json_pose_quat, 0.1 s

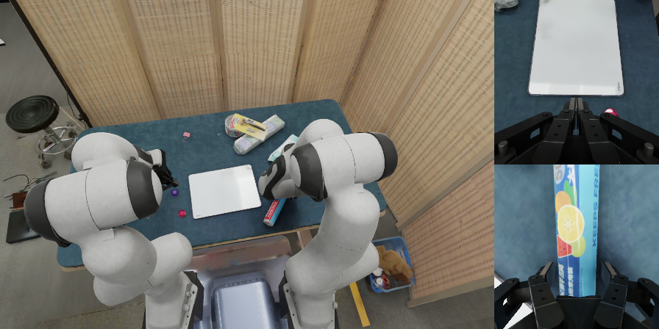R 377 -186 32, 0 0 -100, -49 -87 0, 58. L 377 262 138, 9 -49 -86, -98 -19 0, 1. Camera -193 -12 1140, 55 -2 -84, -2 -100 1
{"right": {"position": [0.377, -0.186, 0.032], "rotation": [0.000, 0.967, -0.253, -0.001], "gripper": 0.058}, "left": {"position": [0.377, 0.262, 0.138], "rotation": [0.166, 0.745, -0.614, 0.200], "gripper": 0.001}}

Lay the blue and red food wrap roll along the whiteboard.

{"right": {"position": [0.377, -0.184, 0.033], "rotation": [0.001, 0.969, -0.248, 0.000], "gripper": 0.017}, "left": {"rotation": [0.166, 0.746, -0.613, 0.199], "gripper": 0.000}}
